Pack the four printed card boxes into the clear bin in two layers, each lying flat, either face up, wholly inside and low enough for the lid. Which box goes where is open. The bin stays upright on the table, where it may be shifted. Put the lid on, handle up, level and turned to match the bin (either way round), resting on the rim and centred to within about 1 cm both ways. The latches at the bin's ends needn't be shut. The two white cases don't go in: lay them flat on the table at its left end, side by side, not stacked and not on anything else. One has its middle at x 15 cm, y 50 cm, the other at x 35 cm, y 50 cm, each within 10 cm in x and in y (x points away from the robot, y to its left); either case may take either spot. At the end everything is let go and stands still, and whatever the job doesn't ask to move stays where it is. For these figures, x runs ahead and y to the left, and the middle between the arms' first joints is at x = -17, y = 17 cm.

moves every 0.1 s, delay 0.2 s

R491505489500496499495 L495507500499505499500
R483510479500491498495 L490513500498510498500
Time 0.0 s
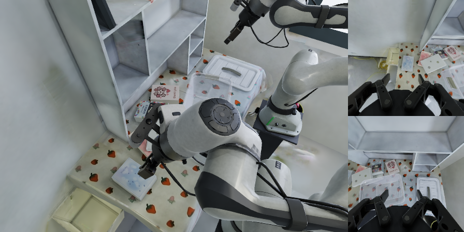C553 R570654479459589521546501589088e695606395 L485651323459588524548498588087e625606264

R466520459499483495487 L481526499496520495500
R452528443499477494492 L472535500494527494500
R441534432498473493483 L464541500493532493500
R436537428497471492491 L459543500491534492500
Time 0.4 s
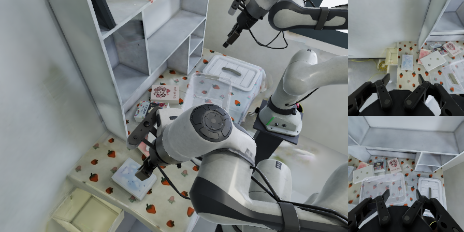C553 R566657473459590518538499592078e695604398 L484656323464589527557499582087e621603263

R435539428497471492483 L455542500490534492500
R434538429497471491491 L453541498489534492500
R433535430497471491483 L452541497488534493500
R432534430497471490491 L452542496488535493500
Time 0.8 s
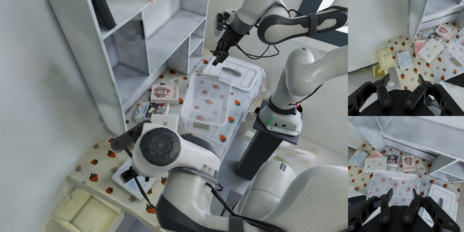C553 R550667452462592507511497599061e688595412 L476669323481593531581497559087e602592261

R431534430497470490483 L454542495488535493500
R430535429497471490491 L455542495489535493500
R429536428497471491483 L457541496490535492500
R429536428497471491491 L458540497490535491500
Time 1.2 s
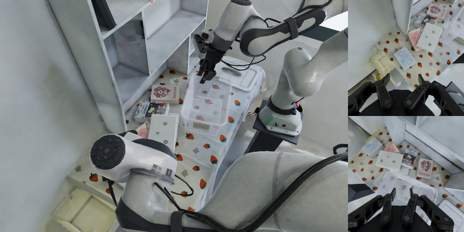C553 R534677432471595496481499598043e667582422 L465683322497596526596496528087e578582268

R429537427497471491483 L458540497489535491500
R429536427496471491491 L457541497489535491500
R430537426496471491484 L457542497489535491500
R432537426496471490491 L457543496489535491500
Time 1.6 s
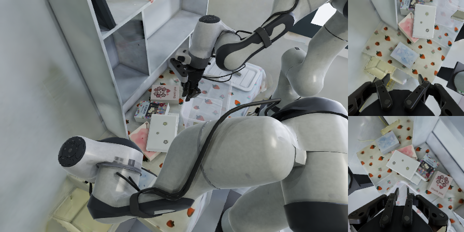C553 R516688411481598488454502589024e638578425 L456695322511598517599489494087e556580286

R435538428496474491485 L462544497492532492500
R438540430497476491493 L467544498496529493500
R443544436497480493491 L477543500503523494500
R448548441498483494500 L486541500508518495500
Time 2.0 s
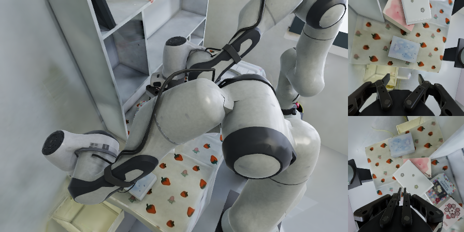C553 R498699391493598483431508572008e610585422 L446709321521598502591481463087e539586309

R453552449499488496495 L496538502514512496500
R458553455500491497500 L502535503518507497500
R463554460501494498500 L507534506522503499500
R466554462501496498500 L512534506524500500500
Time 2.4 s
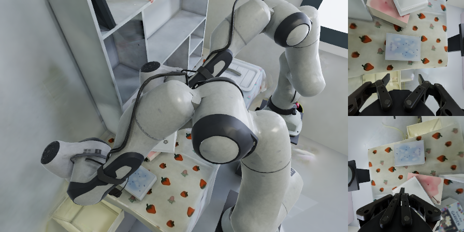C553 R485713373501598479422514561001e589598417 L443723322527596504581479446087e528594318

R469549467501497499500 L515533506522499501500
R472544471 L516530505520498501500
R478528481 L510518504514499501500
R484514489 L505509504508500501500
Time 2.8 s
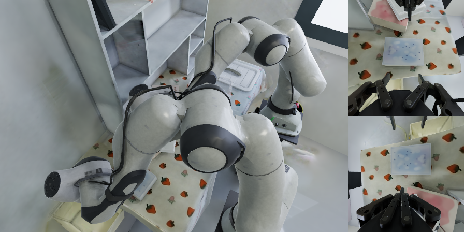C553 R477730362504598479419516557000e577612412 L447734323529592525581490442087e522597315

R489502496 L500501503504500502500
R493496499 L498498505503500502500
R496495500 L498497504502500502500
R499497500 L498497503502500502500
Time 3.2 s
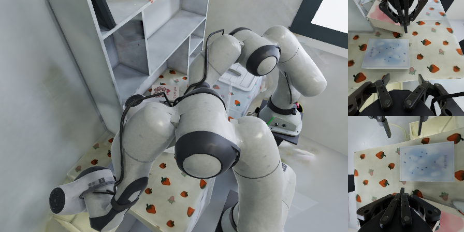C553 R473736359504598479419516557000e572620410 L449738323530590532582493442087e520598313

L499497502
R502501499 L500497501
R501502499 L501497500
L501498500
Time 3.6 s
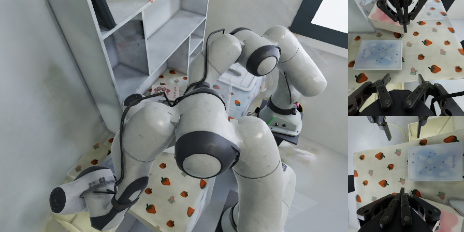C553 R472734359503598480419515557000e572620410 L448738324529590533581495442087e520598313

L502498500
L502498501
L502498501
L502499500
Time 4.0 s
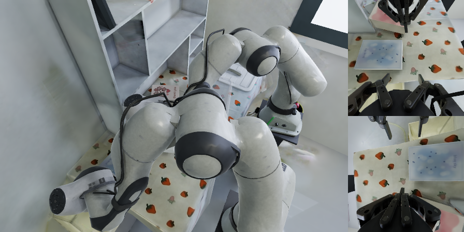C553 R473735359504598480419515557000e572620410 L448737324528590533582496442087e520598313

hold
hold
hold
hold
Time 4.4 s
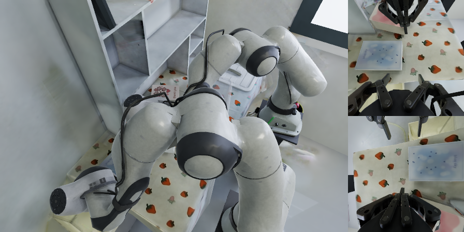C553 R473735359504598480419515557000e572620409 L449737324528590534582496442087e520598312

hold
R489500507503500504500 L489500506
R478500513506500509500 L479500513
R465500519509499514500 L466500520500499500500
R456501523511499517500 L456502524
R456508521511499516500 L454512524499497498500
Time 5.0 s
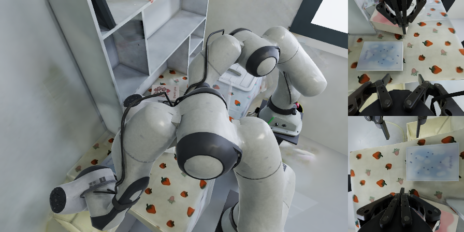C553 R470735361500599483418510557000e572620409 L447736326527590534581497442087e520598313

R458514518510499515500 L457522523499497497500
R467525512506499511500 L467535518498498496500
R474533508503500507500 L476543514498499495500
R480532503502500504500 L485543512498499495500
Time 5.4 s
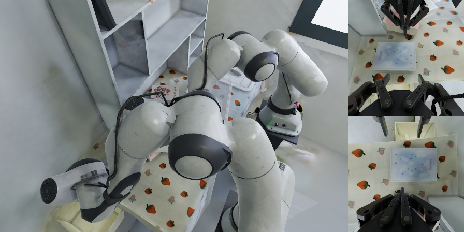C553 R459736367486599494418492556000e571624407 L436736333524590535582501443087e516602314

R481528500501500503500 L490538513499499496500
R481516495501500503500 L494527514499498497500
R482507491500500504500 L497517515
R482495487501500503500 L501510517
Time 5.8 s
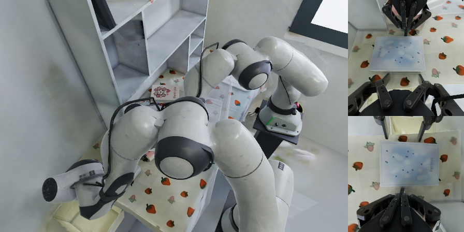C553 R455746368484599495418489556000e568631405 L434746336526590535582498443087e510609317

R483486485 L503506519
R485486486 L505506517499499498500
R487487486499500503500 L506506517499499497500
R496490481498500503500 L516505511499499496500
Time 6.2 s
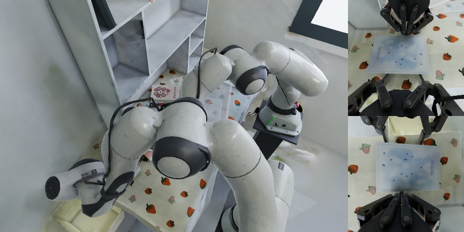C553 R452747367484599497418489555000e567636404 L433748338525590535582499443087e509610318

R505491476496499503500 L525505506499499496500
R517492468495499502500 L537505498498498496500
R527491461494498501500 L547504492498498497500
R536489457492498499500 L555503488498499497500
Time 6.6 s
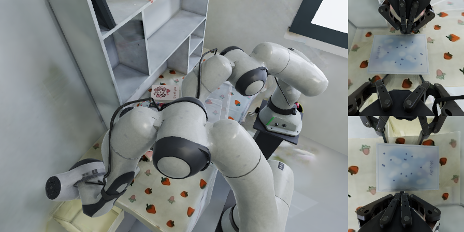C553 R452747366485599497418489555000e567636404 L433748337524591534583499444087e510610317

R542486456490498498500 L559500487498499497500
R545486456488498497500 L562499487498500497500
R545486457486498496500 L562498489498500498500e527471489
R545485459483498494500 L561497490497500498500e528471488
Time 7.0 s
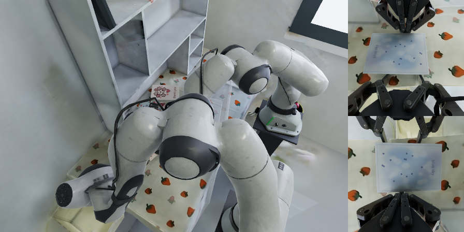C553 R459748359488599495416493554000e568633403 L442749329522592532585499447087e514604315

R544485461482498493500 L560496491497499498500
R540485463482498493500 L556495494498499498500
R536484466483498494500 L551494496498500498500
R527486474486498497500 L538494502
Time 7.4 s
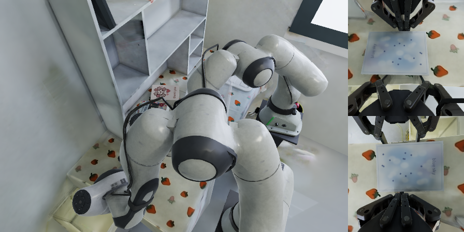C553 R471748351496599485415505553000e569628405 L454750321519594529587498450087e520598312

R518488481490499499500 L527494506501502497500
R512489486492500501500 L518495509501503497500
R508490489493500502500 L513496509501503497500
R507490489493500502500 L512497509501503497500
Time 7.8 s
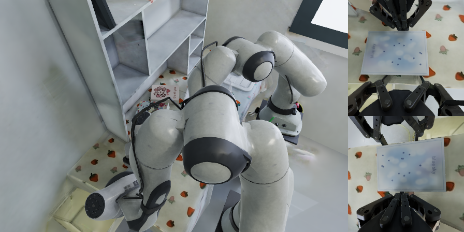C553 R477749348502597478415513550000e570626408 L462749317517595527588498452087e524594309

R507490489494500502500 L512498509501503497500
R507490489494500502500 L512498509501503497500
R507490489494500502500 L512498509501503497500
R507490489494500502500 L512498509501503497500
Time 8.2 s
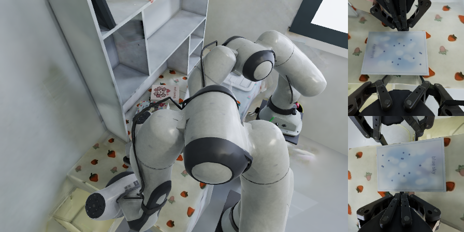C553 R478749348502597477415514550000e570626408 L462749317517595527588498452087e524594309

R507490489494500502500 L512498509501503497500
R506490490495501502500 L511497509501503497500
R505490490495501501500 L510497509501502497500
R503490490495501501500 L509497510501502497500
R502490491496501501500 L508498510502501497500
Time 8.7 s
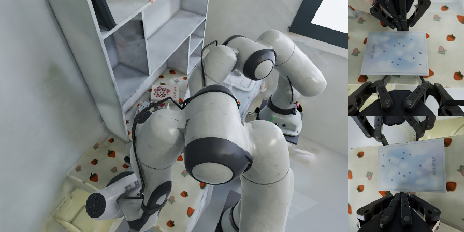C553 R479749347502597476414514550000e570625408 L463749317517595527587498451087e524593309

R500490491497501502500 L507498510502501497500
R499490491497501502500 L506498509502501497500
R498490491497501502500 L505498509502500497500
R498490491497501502500 L505498509502500497500
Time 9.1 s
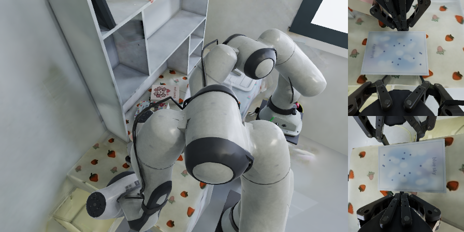C553 R480749347502597475414515550000e570624409 L463749317518595526587497450087e525593309

R498490491497501502500 L505498509
R498490491497501502500 L505498509
R498490491497501502500 L505498509
R497490491497501502500 L505498509
R497490491497501502500 L505498509
R497490491497501502500 L505498509
R497490491497501502500 L505498509
R497490491497501502500 L505498509
R500492496497501502500 L502498503
R503494501497501502500 L499498498
R502494504497501502500 L495498498
R500494507497500501500 L491498497
R496493509 L487498498
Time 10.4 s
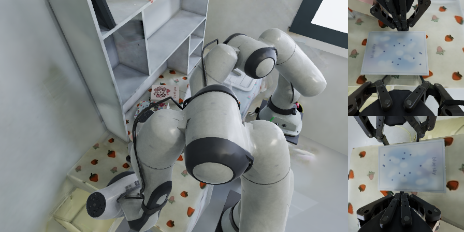C553 R480749347501597474414514550000e571623409 L464749317519595527587497450087e525593309

R493493510 L483498499
R491494504 L486500501
R490495499 L489501502
R491494493 L493503504e494503498
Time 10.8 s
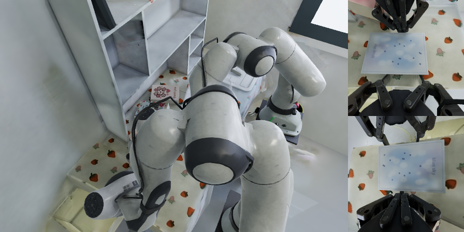C553 R479748349500596473414514549000e570623410 L463748319520594528586497450087e525593309

R490493489 L496503507e496503498
R490493489 L497503507
R489494489 L496503506
R489495488 L497502506
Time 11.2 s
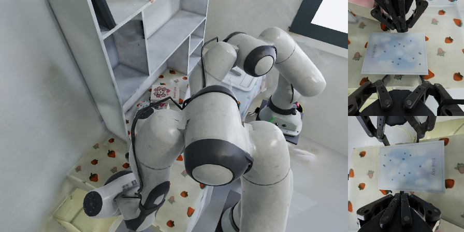C553 R479748349501596473414515549000e570623411 L463748319520594528586497449087e524593308

R490496489 L497502506
R490496489 L497502506
R490496489 L497502506
R490496489 L497502506
R490496489 L497502506
R490497489 L497502506
R490497489 L497502506
R490497489 L497502506
R490497489 L497502506
R490497489 L497502506
R494499494 L496502502
R497501499 L494502497
R501501504 L492503492
R505501509 L490503487
R505501509 L490503488
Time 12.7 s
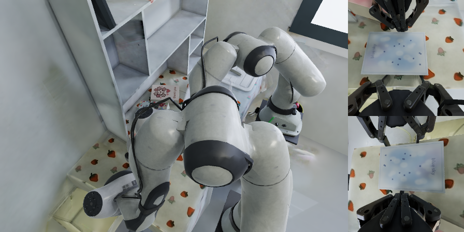C553 R479747349501596473414515549000e570623411 L462748319520594528586498449087e524593308

R506500510 L490503489
R504499510501500499500 L486503492500499499500
R502498511502501498500 L483502495501499498500
R500498512504501497500 L481503497502499498500
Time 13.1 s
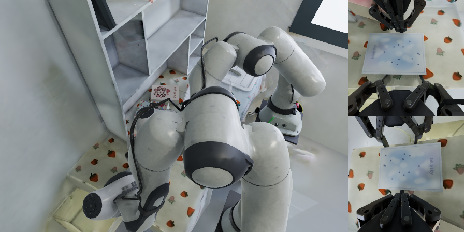C553 R478748349500596472414514549000e570623411 L463748318521594529586497449087e524593307

R498498513505501496500 L480504498503500498500
R498499513505501496500 L482507497e483512495
R499500512505501496500 L484509495e484511496
R501503511504501497500 L486510493
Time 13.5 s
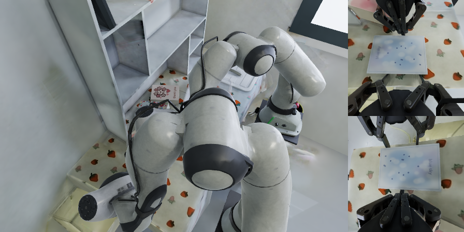C553 R478746350500596473414514549000e570623411 L461746320522592532586497449087e523594306

R502505510504501497500 L488510492
R502506510504501497500 L489510492
R502506510504501497500 L490509493
R501505508504501498500 L493507495
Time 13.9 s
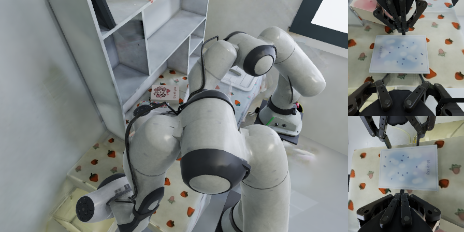C553 R477745351501596473414515550000e570623411 L460747320522592533586497448087e522595305

R500504505 L496504497
R500503502
R500503501 L500498501
R499502501 L501496501
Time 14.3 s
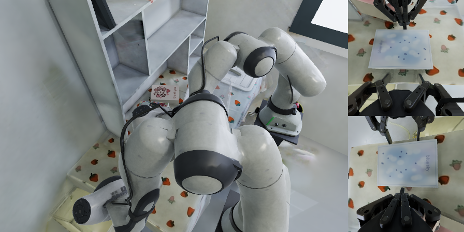C553 R478746353503597476415515551000e571623410 L457749318523592532586496449087e519597306

R499502501 L502496501
R499502501 L502496501
L502496501
L502496501
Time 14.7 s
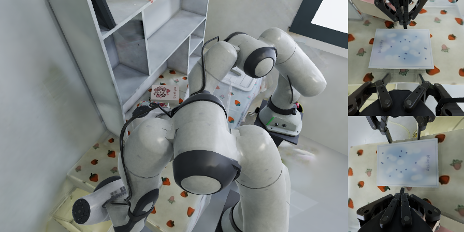C553 R478747353503597477415515551000e571623410 L457750318523592532586496449087e519597306

L502496501
L502497501
L502497501
L503498500
